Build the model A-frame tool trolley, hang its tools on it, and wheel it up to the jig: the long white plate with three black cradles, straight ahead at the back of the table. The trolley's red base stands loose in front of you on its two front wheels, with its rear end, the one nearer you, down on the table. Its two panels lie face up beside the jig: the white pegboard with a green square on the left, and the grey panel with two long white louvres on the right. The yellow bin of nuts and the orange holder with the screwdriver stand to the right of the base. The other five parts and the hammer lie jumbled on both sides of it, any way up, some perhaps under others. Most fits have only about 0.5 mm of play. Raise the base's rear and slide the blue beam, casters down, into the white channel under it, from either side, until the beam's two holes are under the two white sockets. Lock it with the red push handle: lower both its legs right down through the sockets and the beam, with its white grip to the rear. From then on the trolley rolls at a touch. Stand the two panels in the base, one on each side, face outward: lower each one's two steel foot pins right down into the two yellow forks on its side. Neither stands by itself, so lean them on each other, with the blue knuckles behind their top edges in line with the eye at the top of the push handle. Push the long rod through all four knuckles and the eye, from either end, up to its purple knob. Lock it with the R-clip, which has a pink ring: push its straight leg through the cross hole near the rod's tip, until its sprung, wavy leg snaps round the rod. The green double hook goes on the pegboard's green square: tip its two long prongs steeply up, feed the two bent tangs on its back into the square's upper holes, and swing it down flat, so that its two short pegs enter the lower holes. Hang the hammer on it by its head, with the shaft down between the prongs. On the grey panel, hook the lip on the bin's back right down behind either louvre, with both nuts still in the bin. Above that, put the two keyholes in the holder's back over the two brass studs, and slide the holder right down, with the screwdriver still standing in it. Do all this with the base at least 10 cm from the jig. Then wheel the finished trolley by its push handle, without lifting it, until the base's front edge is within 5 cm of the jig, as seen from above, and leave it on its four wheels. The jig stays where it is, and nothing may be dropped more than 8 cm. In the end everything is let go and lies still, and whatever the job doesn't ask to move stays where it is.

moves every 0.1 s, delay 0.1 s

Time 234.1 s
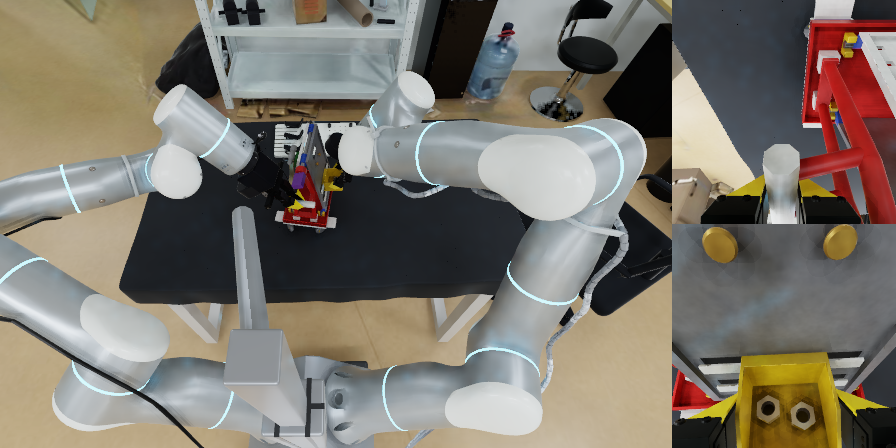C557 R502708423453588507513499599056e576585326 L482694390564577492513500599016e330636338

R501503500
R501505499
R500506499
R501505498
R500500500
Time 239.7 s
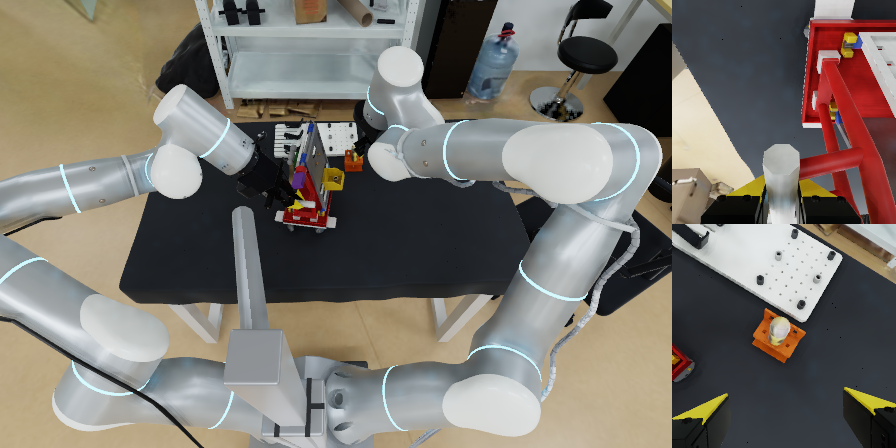C557 R529705451492594532582488556072e588591334 L482694390564577492513500599016e330636338

R499513510503512501500e503510513
R496513510503511502500e503510513
R495512509504511502500e503510512
R494512508504510503500e503510512
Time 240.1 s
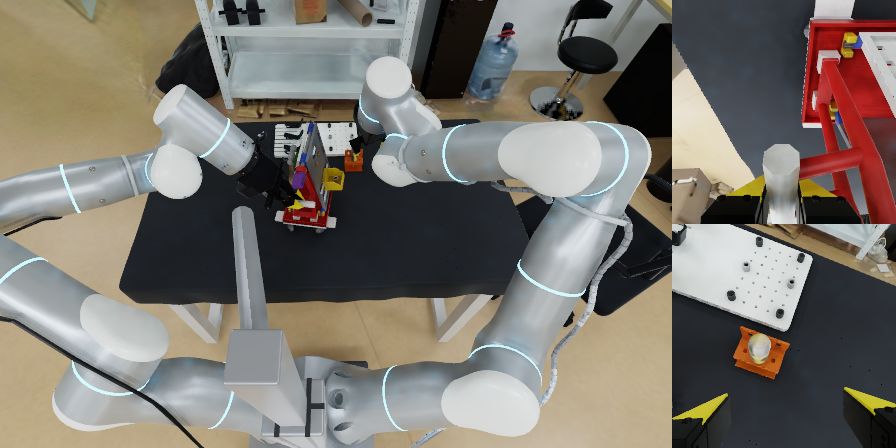C557 R528709455498592539591486538072e589595339 L482694390564577492513500599016e330636338

R493512505503509503500e503510511
R494513504503509504500e504510511
R492512504503508504500e503510511
R493513502502508504500e503510510
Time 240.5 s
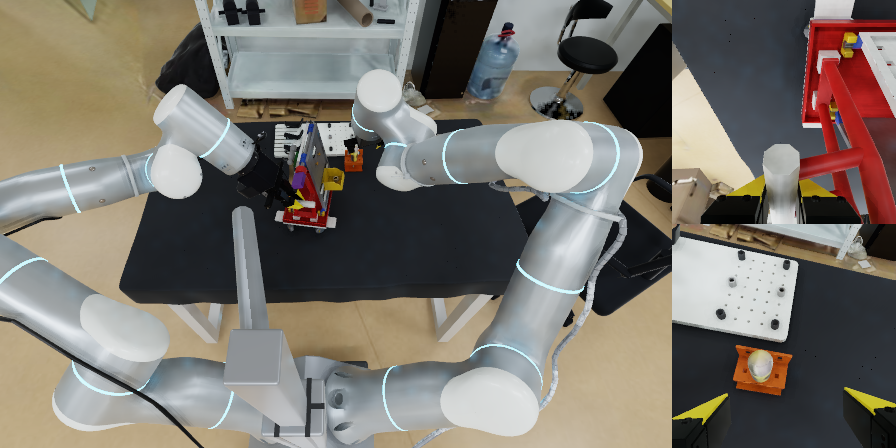C557 R525712458499590544597489523072e590598343 L482694390564577492513500599016e330636338

R492513501502507504500e503509510
R491511500503506504500e503509508
R492510500502505504500e503508508
R494510499501504503500e502507507
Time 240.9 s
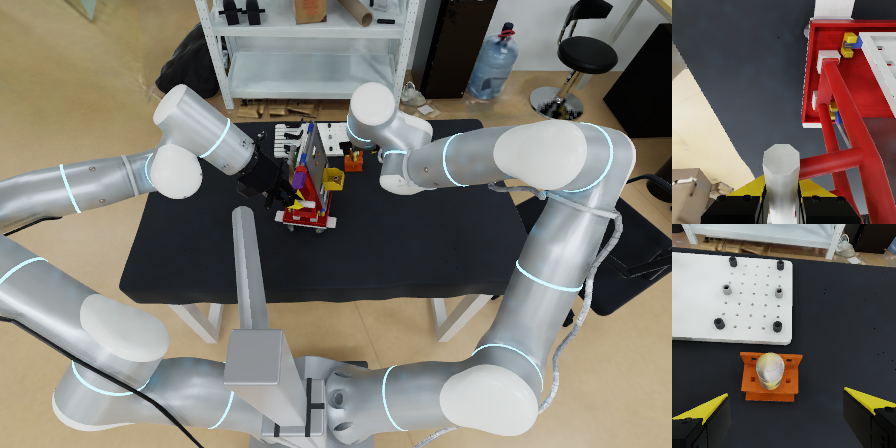C557 R522716458499588548599494512072e592601346 L482694390564577492513500599016e330636338

R494509499501504503500e502507506
R493507499501503503500e502506505
R495506499501503503500e501505504
R496504500e501503503
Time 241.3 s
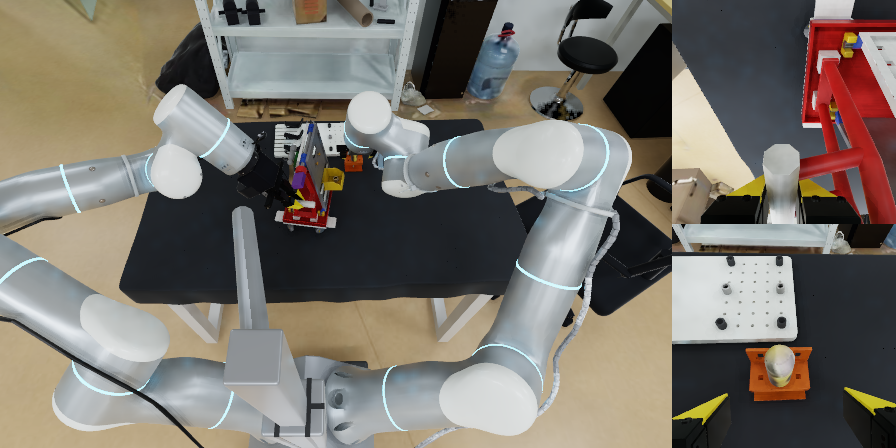C557 R520719457498587550600498506072e592603348 L482694390564577492513500599016e330636338

R498503500e500502502
R499502500e500502501
hold
hold
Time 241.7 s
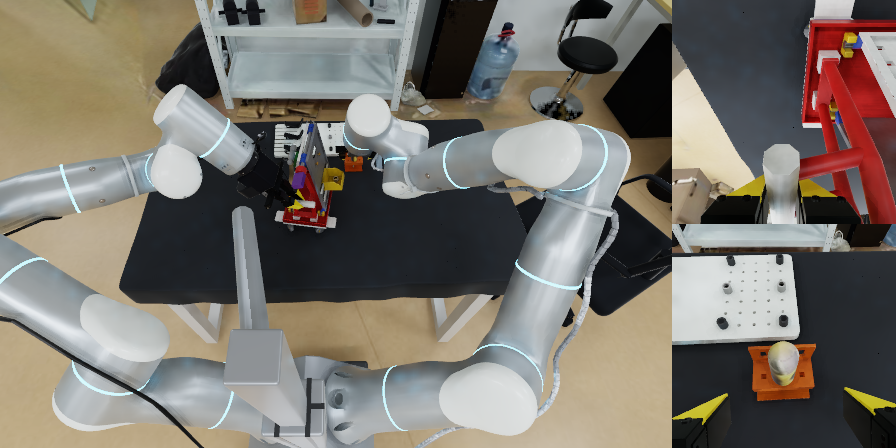C557 R520720457498587550600499505072e592604349 L482694390564577492513500599016e330636338

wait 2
R498513509
R498525516
R501524513
R503521511500501500500
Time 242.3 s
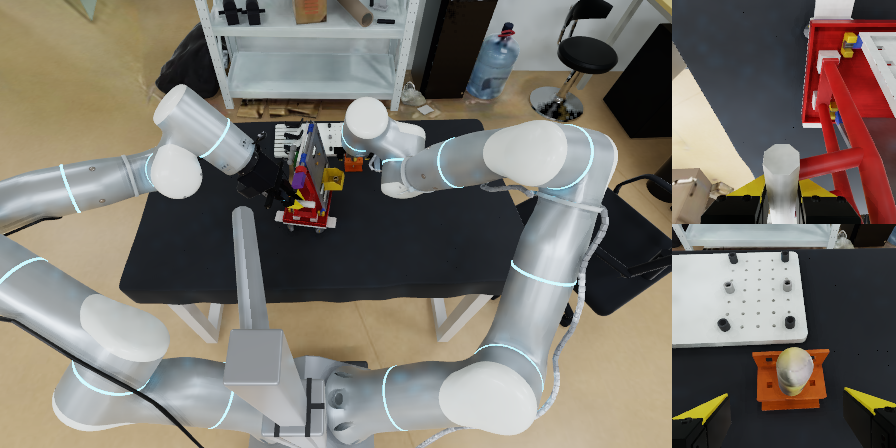C557 R519726460498587550600500505072e590607352 L482694390564577492513500599016e330636338

R500518512
R501519512
R503518511
R501513508
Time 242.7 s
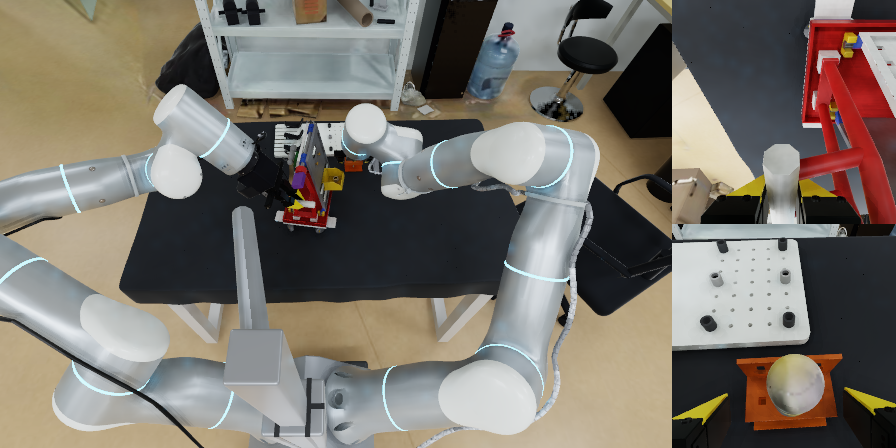C557 R518733464497586550600500505072e588612356 L482694390564577492513500599016e330636338

R501509506
R501505503
R501502502
R500500501500500500460
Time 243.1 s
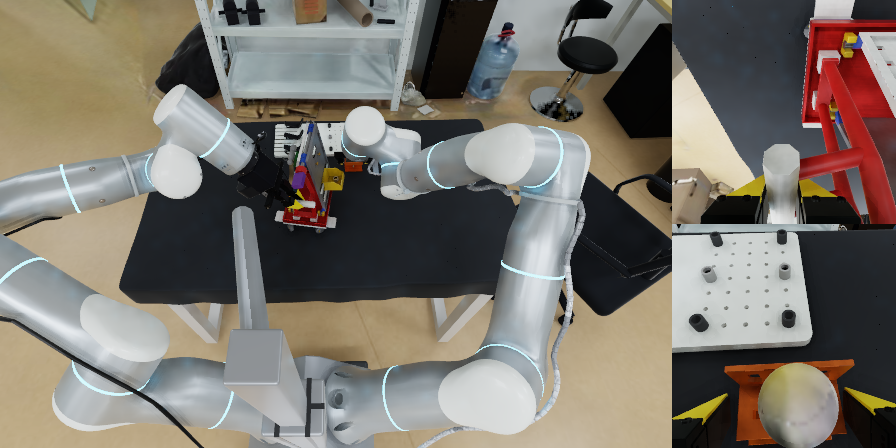C557 R519736466498586550600500505072e586614358 L482694390564577492513500599016e330636338

R500500501500500500460
R500500500500500500460
R501500500500500500460
R501500500500500500460
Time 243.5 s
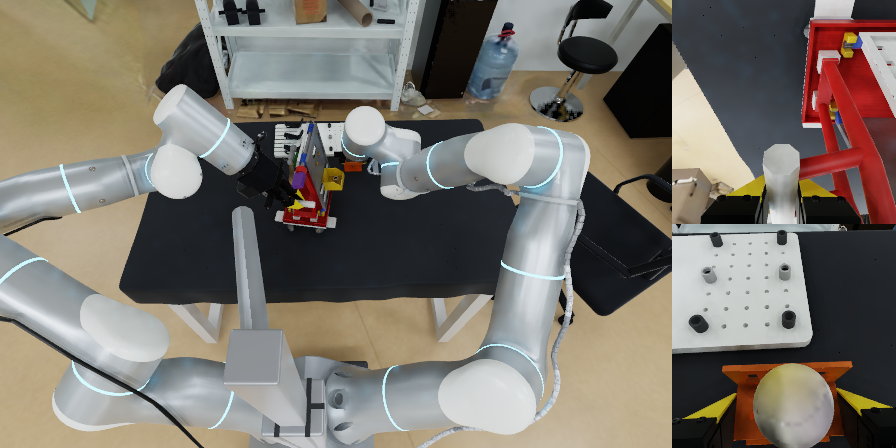C557 R519736466498586550600500505060e586614358 L482694390564577492513500599016e330636338

R500485500
R500470500
R497458500
R494455499
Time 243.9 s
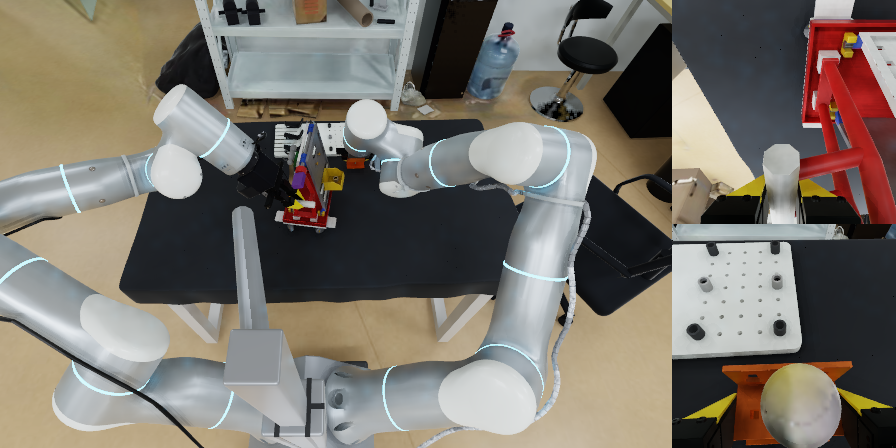C557 R520730467499587550600499504060e588612356 L482694390564577492513500599016e330636338

R495472498
R496488499
R499499498
hold
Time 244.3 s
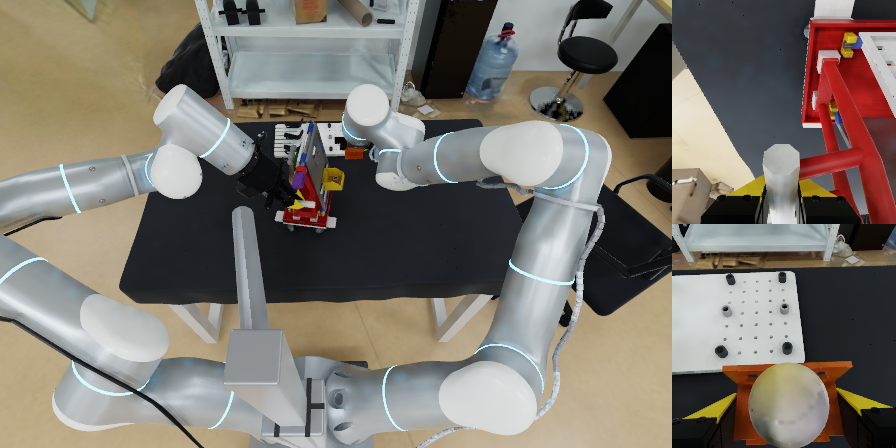C557 R519720467497586550600500505060e590608352 L482694390564577492513500599016e330636338

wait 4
R499477499499493499490
R499454499499487499490
R493441495500485501490
R491444490500483500490
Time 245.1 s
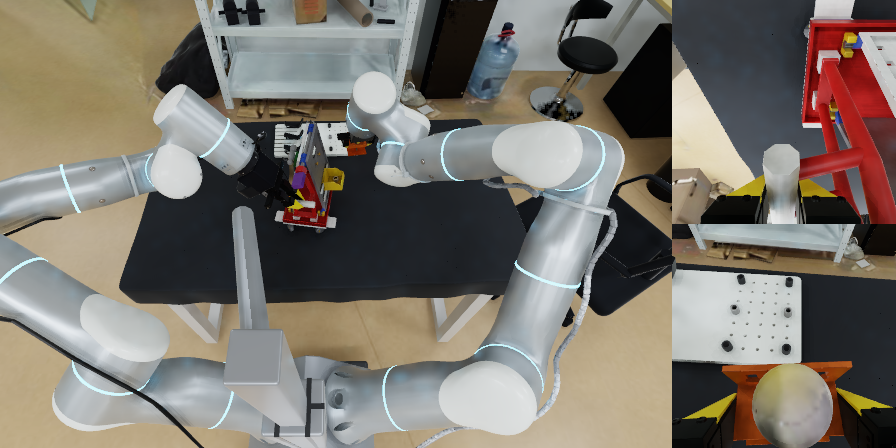C557 R520712465494588547598497518060e595606349 L482694390564577492513500599016e330636338

R490458483500483500490
R489470478500483500490
R491483476499484500490
R492490477499486500490
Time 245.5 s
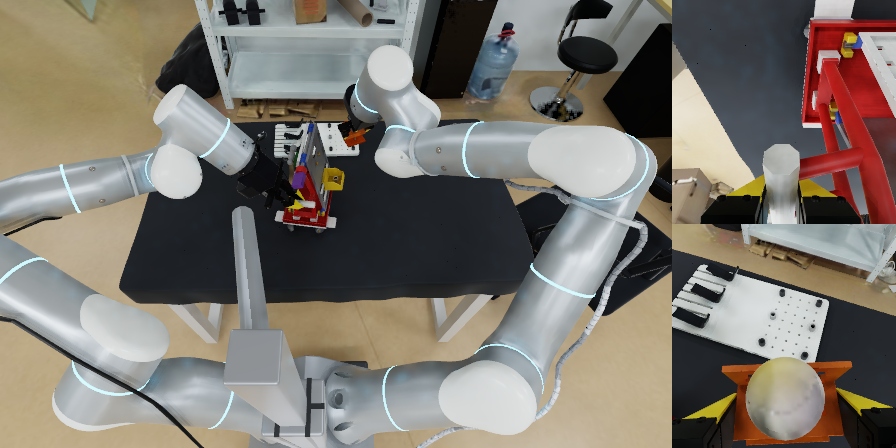C557 R517697459484588544590495543060e604603342 L482694390564577492513500599016e330636338

R492494475499485499490
R491495471499484498490
R490494469498483499490
R489493468498482499490
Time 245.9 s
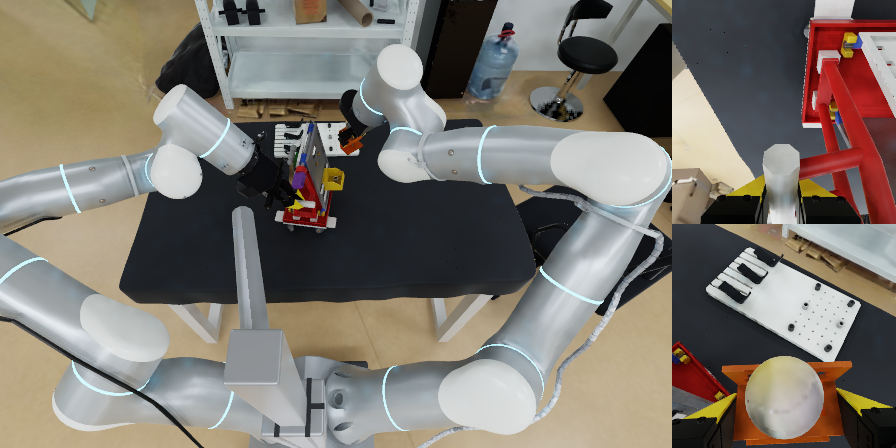C557 R514695449477590538578494563060e610602339 L482694390564577492513500599016e330636338

R489492469498483499490
R488492468498482499490
R489493472498484499490
R491493476498487499490
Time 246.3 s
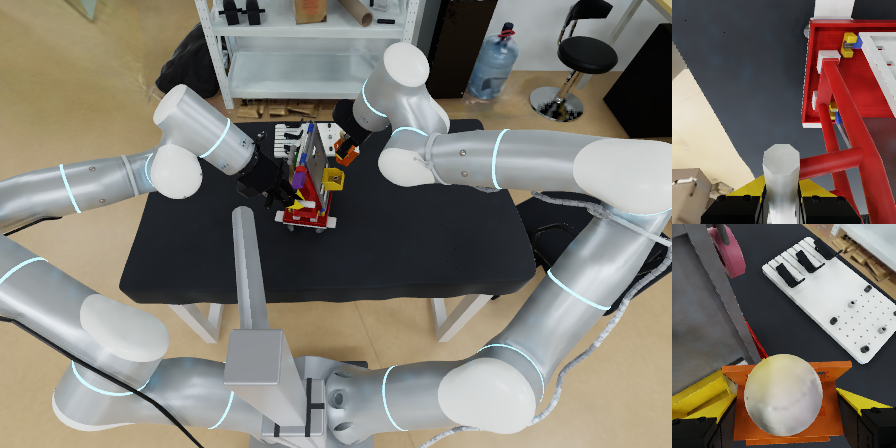C557 R510693437471592528558494581060e615603336 L482694390564577492513500599016e330636338

R491493477498485499490
R491493475497483499490
R492492478497483499490
R492491483498483499490
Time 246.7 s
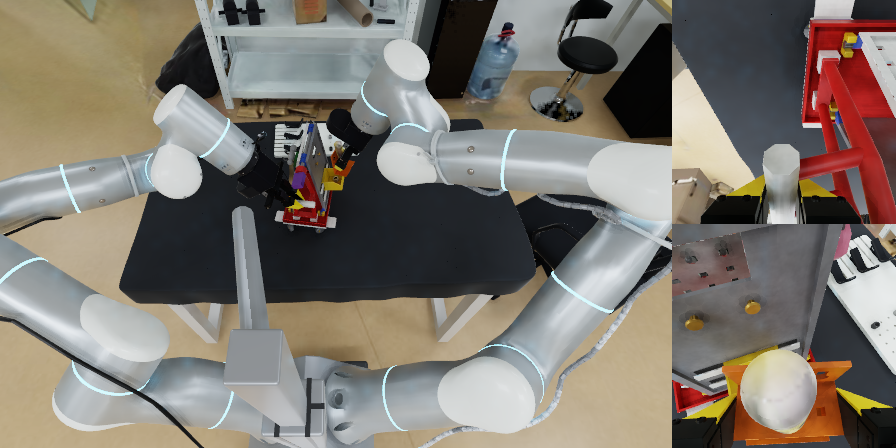C557 R508693426469594516537497593060e618603334 L482694390564577492513500599016e330636338

R494492493499491500490
R493495499499491500490
R494499499498486499490
R490499502498492500490
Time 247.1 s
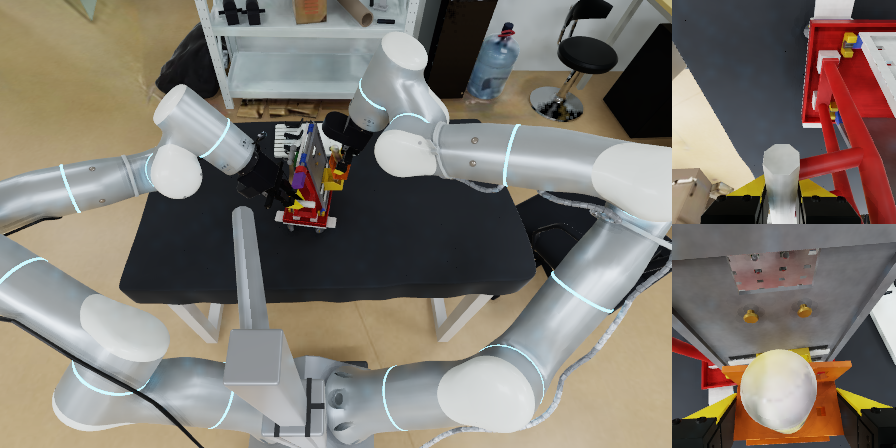C557 R506691422468595507518498598060e618604335 L482694390564577492513500599016e330636338

R487498505
R488500503500499500490
R490501502
R491500502
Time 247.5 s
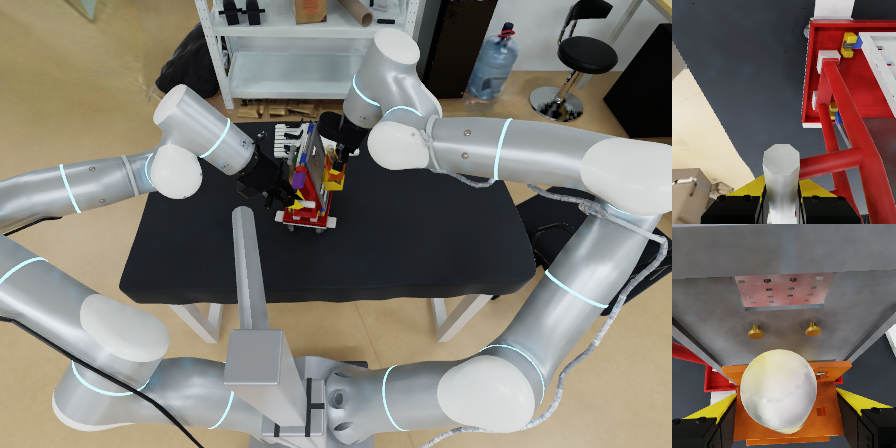C557 R502692423468595504514500599060e616605338 L482694390564577492513500599016e330636338

R492500502501499500490
R492500502
R492500502
R494499502
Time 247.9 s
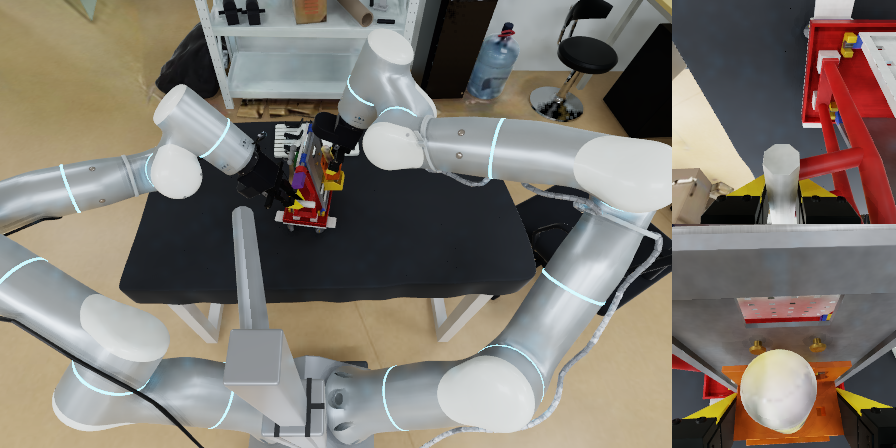C557 R500692423468595504513500599060e614605339 L482694390564577492513500599016e330636338

R497499502
R498498502
R499498502
hold
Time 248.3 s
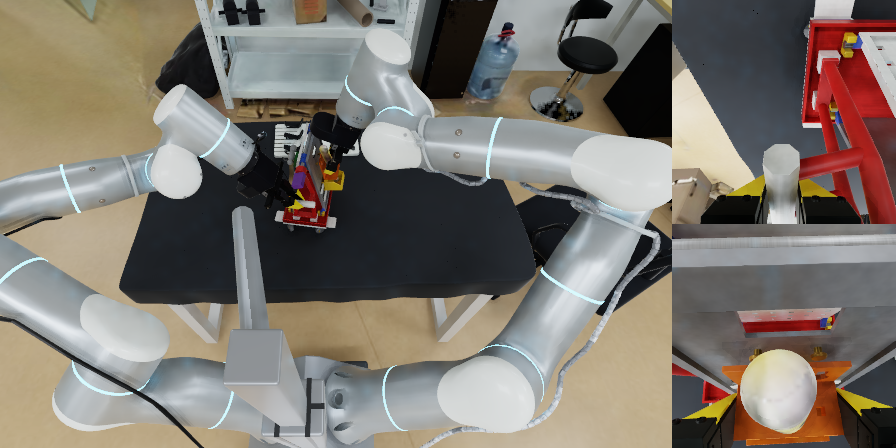C557 R499692423468595505513499599060e613605340 L482694390564577492513500599016e330636338

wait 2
R498501500
R497501501
R496501501
R496501501
R498501500
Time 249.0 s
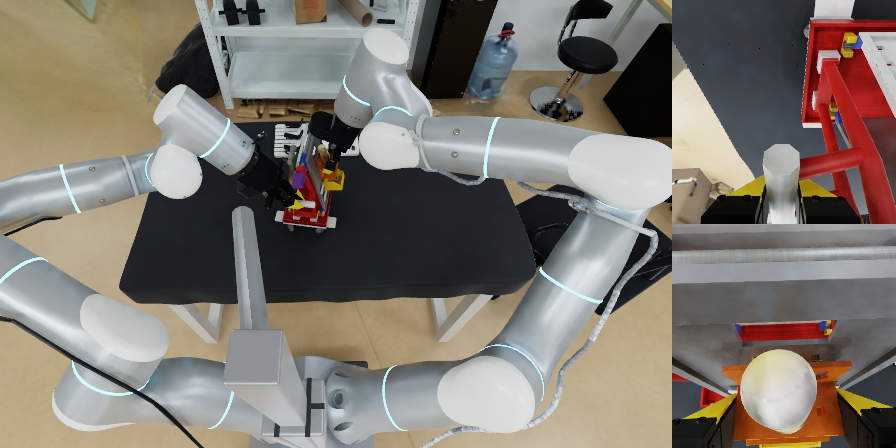C557 R497692424468595505513499599060e612605341 L482694390564577492513500599016e330636338

hold
R499500500
R498501500
R497501500
R497501500
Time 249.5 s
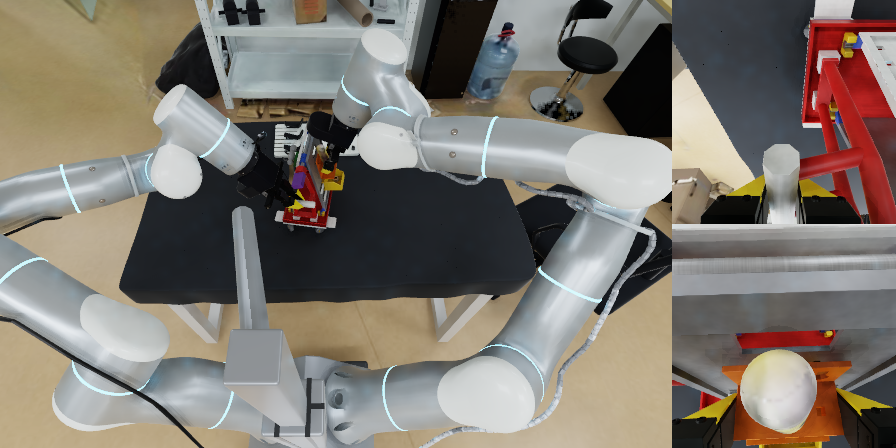C557 R497692424468595505513499599060e612606341 L482694390564577492513500599016e330636338

R496501501
R494501501
R496501500
hold
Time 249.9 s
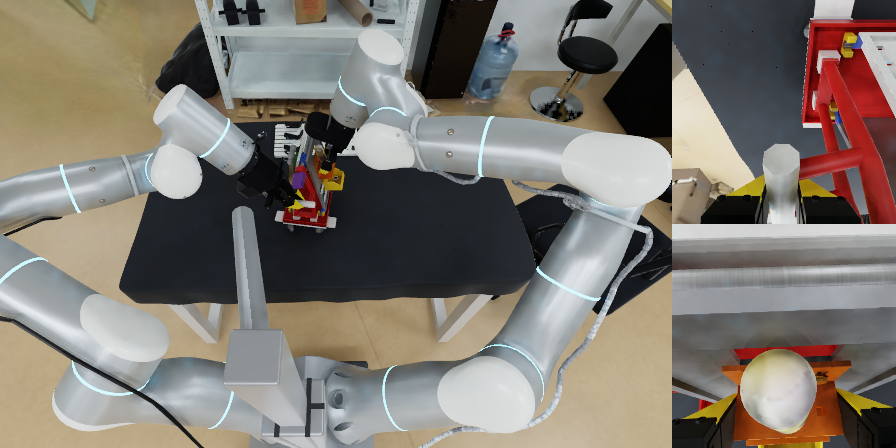C557 R495693424468595505513499599060e611606342 L482694390564577492513500599016e330636338

R500500500
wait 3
R500502500
R501504500
R501506500
R501507499
R503508497499499499490
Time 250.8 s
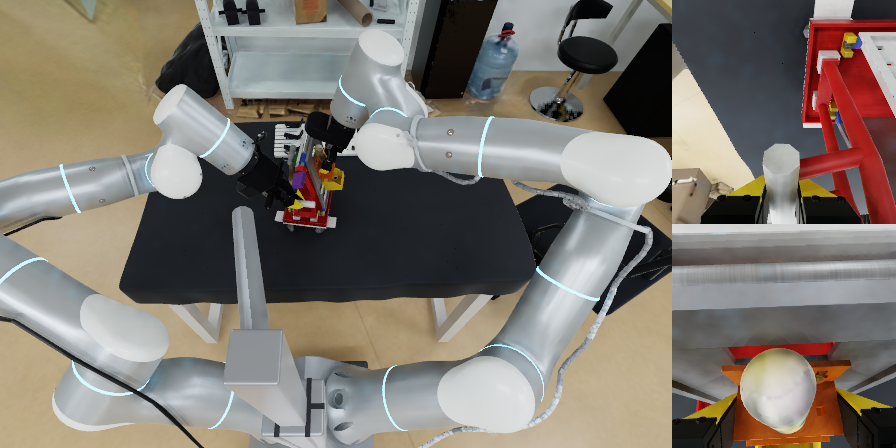C557 R495693425468594506513499599060e611606342 L482694390564577492513500599016e330636338

R506508495497498498490
R506509495497499498490
R503506500499502500490
R501508500500505500490
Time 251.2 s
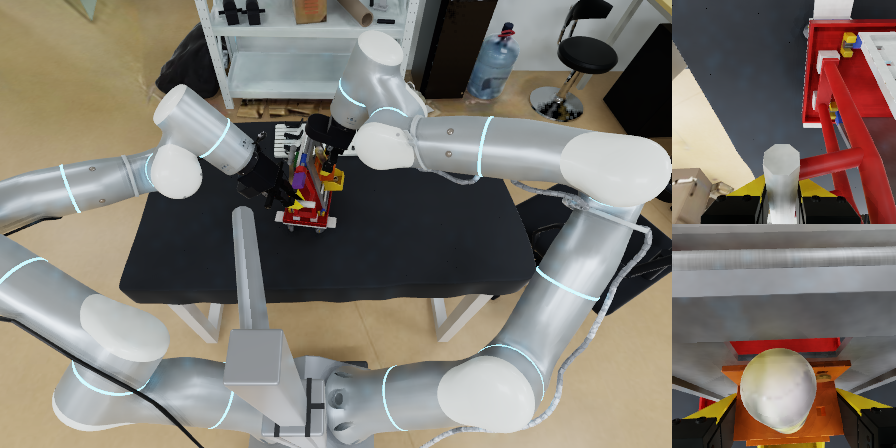C557 R496694424468595504512500599060e611606342 L482694390564577492513500599016e330636338

R501509499501503500490
R502508498500499500490
R505507495497495500490
R505507495497496499490
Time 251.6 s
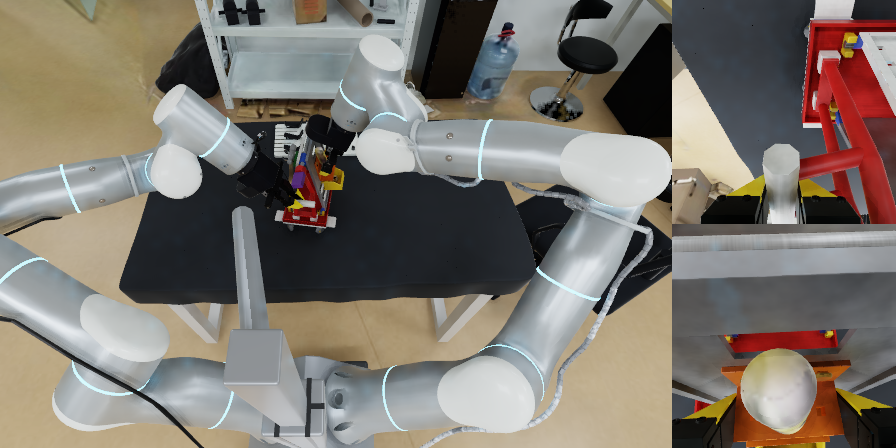C557 R496695424467594505513499599060e611606342 L482694390564577492513500599016e330636338

R504509498498503499490
R504509498499503499490
R504509498
R504508497
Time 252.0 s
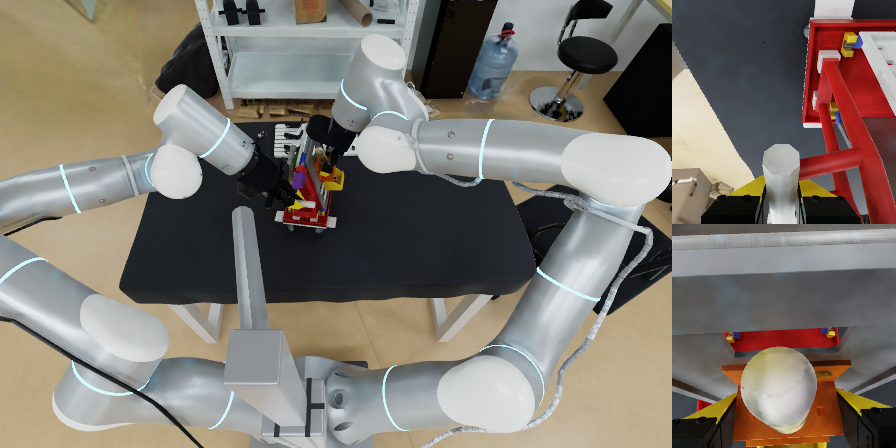C557 R496695424467594505513500599060e612607342 L482694390564577492513500599016e330636338

R504508497
R504508497
R504508497
R504508497
R504508497
R504508497499501499517
R504508497499501499517
R504508497499500499514
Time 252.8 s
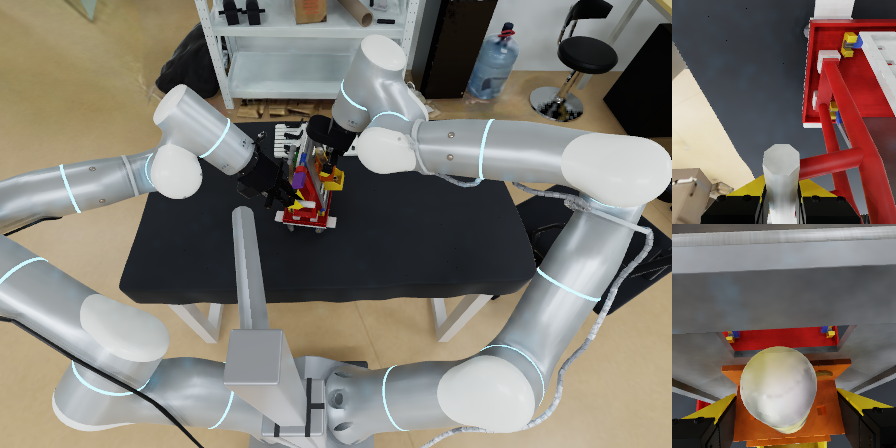C557 R496696424467594504514500599067e612607342 L482694390564577492513500599016e330636338

R502504499
R501502499
hold
hold
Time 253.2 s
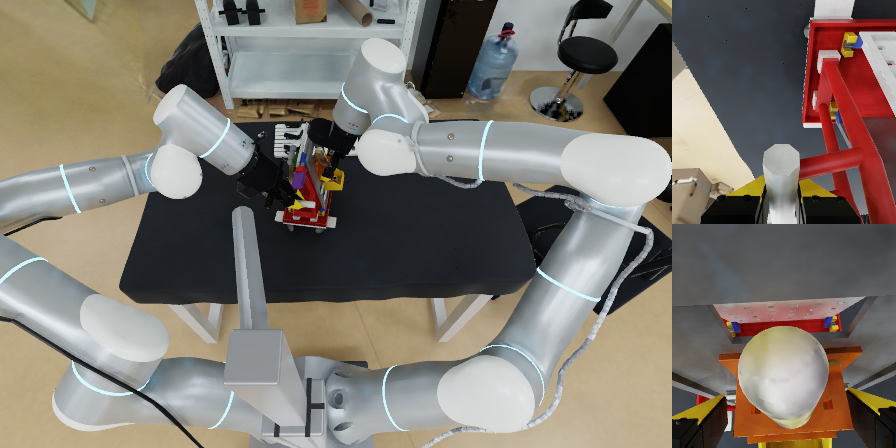C557 R497697423468595504514501599076e612607342 L482694390564577492513500599016e330636338

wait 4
R504485501
R508471501
R506465503
R505461503
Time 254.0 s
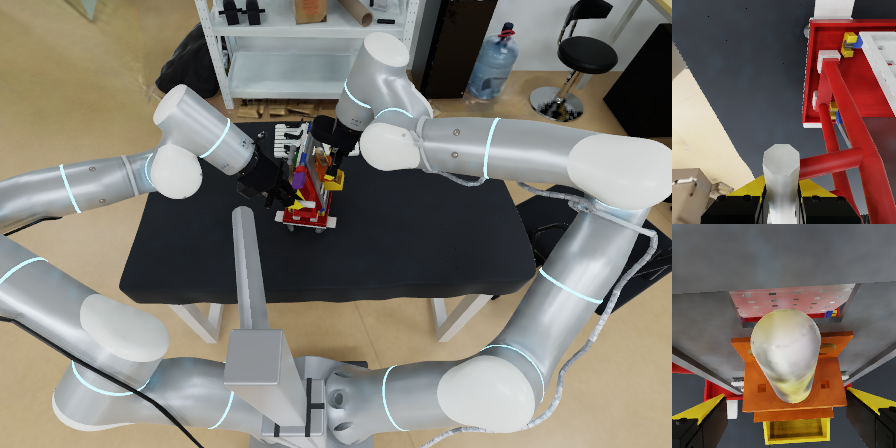C557 R499693423469595503514502599076e613606340 L482694390564577492513500599016e330636338

R507462501
R505465503
R514470501501505501500
R526477497500511500500
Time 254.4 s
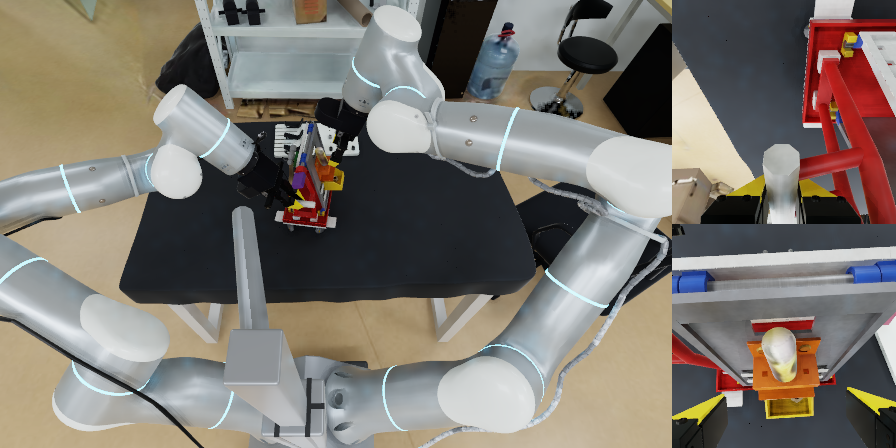C557 R503681423468595504515501599076e616604336 L482694390564577492513500599016e330636338

R521486497500508500500
R523495495500509499500
R530503492499515498500
R526502494499511498500
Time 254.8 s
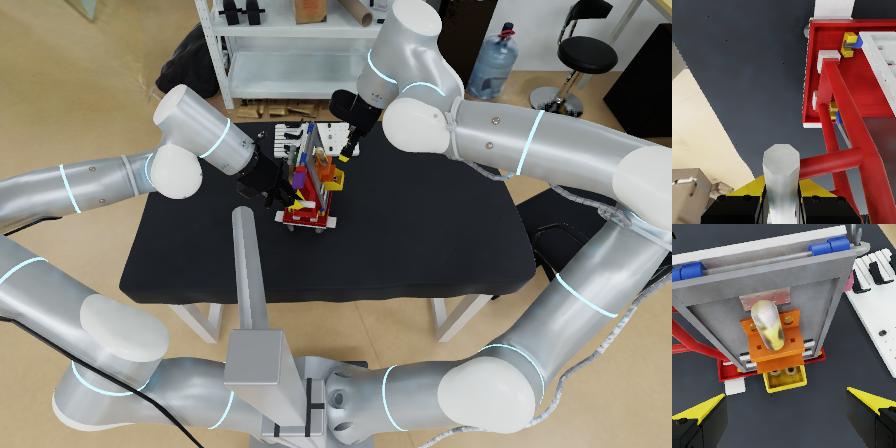C557 R512676422470595508531502595076e622602329 L482694390564577492513500599016e330636338

R527502493499510498500
R532502493499515498500
R525502494499511499500
R526502494499511499500 L503500507500498500490
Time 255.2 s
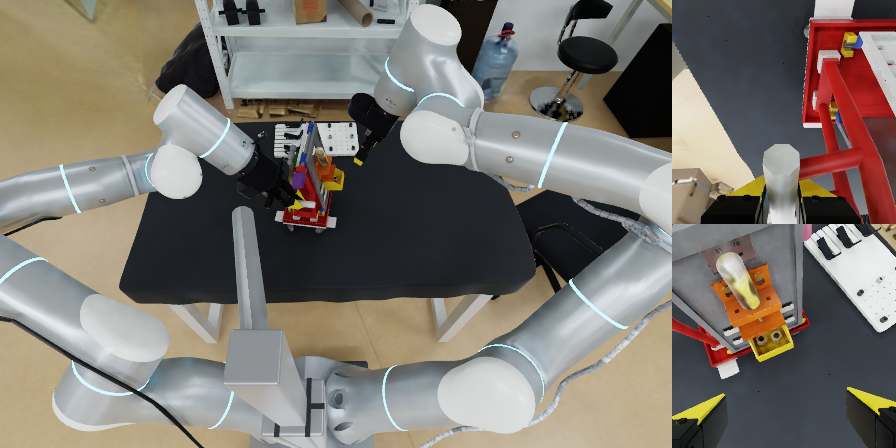C557 R523677419474596512548503587076e628601322 L482694390564577492513500599016e330636339

R532503493499515498500 L507500515500497500490
R526501494499511498500 L506500514
R526501493499511498500 L506500515500497499490
R531502493499515498500 L507500517500496500490
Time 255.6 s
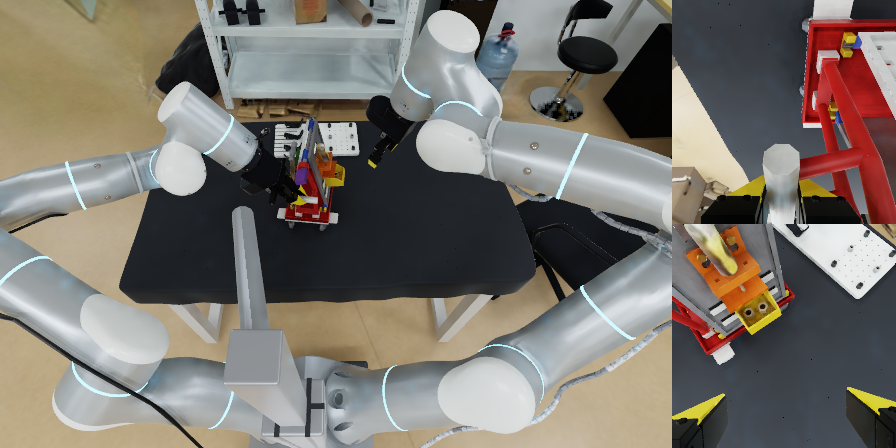C557 R534678417478597514564503577076e633601315 L483694394564577493510500599016e332637341

R525502494499511499500 L506501514
R527503494499511499500 L506500515500498500490
R533503493499515498500 L507500518500497500490
R527503494499511498500 L506500515
